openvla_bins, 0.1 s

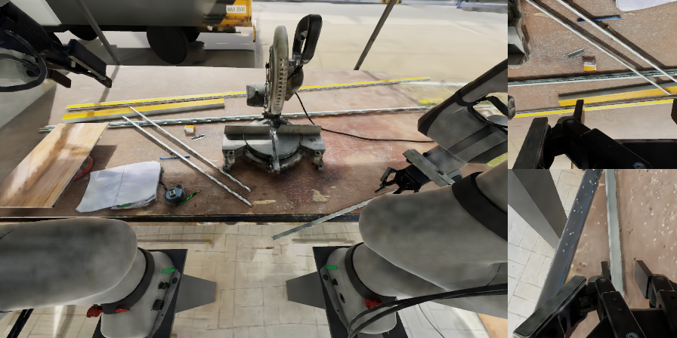R 491 98 641, -51 63 58, -33 -77 55, 31. L -377 -195 386, -3 11 99, -100 1 -3, 88. Camera 611, 1 -59 -81

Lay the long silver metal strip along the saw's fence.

127 129 129 128 128 128 93 128 128 128 128 128 128 255
